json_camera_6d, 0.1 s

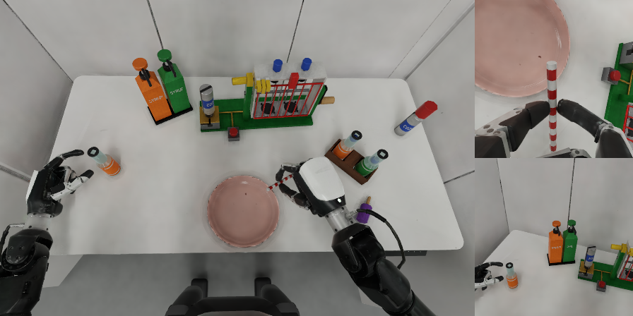R 106 59 624, -47 7 88, -31 -95 -9, 5, tips 7 136 179, 9 163 174, 0 118 110, -25 125 117, -49 124 113. L -398 15 649, 82 -51 26, -57 -75 32, 54, tips 6 113 192, 5 185 187, 10 119 114, 34 124 118, 58 125 113. Camera 717, 3 -40 -92
{"right": {"position": [0.106, 0.059, 0.624], "rotation": [-0.828, 0.315, -0.463, -0.311, -0.946, -0.088], "gripper": 0.005, "thumb": [0.007, 0.136, 0.179], "index": [0.009, 0.163, 0.174], "middle": [0.000, 0.118, 0.110], "ring": [-0.025, 0.125, 0.117], "little": [-0.049, 0.124, 0.113]}, "left": {"position": [-0.398, 0.015, 0.649], "rotation": [-0.029, 0.411, 0.911, -0.573, -0.753, 0.322], "gripper": 0.054, "thumb": [0.006, 0.113, 0.192], "index": [0.005, 0.185, 0.187], "middle": [0.010, 0.119, 0.114], "ring": [0.034, 0.124, 0.118], "little": [0.058, 0.125, 0.113]}}

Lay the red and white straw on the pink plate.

{"right": {"position": [0.075, 0.071, 0.632], "rotation": [-0.831, 0.407, -0.379, -0.409, -0.909, -0.080], "gripper": 0.000, "thumb": [0.007, 0.136, 0.179], "index": [0.009, 0.163, 0.174], "middle": [0.000, 0.118, 0.110], "ring": [-0.025, 0.125, 0.117], "little": [-0.049, 0.124, 0.113]}, "left": {"position": [-0.399, 0.015, 0.650], "rotation": [-0.029, 0.412, 0.911, -0.574, -0.753, 0.322], "gripper": 0.054, "thumb": [0.006, 0.113, 0.192], "index": [0.005, 0.184, 0.187], "middle": [0.010, 0.119, 0.114], "ring": [0.034, 0.124, 0.118], "little": [0.058, 0.125, 0.113]}}
